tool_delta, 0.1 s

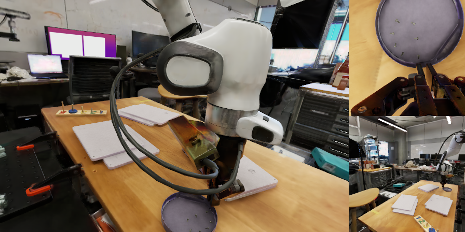R 111 297 313, 1 100 0, -30 0 96, 7. Camera 333, 3 34 94, 100 -8 0

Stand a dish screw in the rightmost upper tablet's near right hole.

R503498499500501500501
